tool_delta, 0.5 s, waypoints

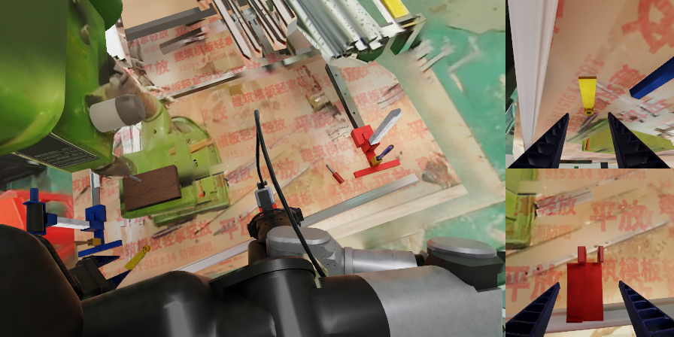R -31 775 103, -15 86 49, 96 0 29, 81. L -474 785 -45, 27 92 29, -72 0 70, 53. Camera 843, -11 95 29, 99 11 0

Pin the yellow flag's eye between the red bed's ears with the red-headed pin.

R499596501508509489501 L500500500500500500499
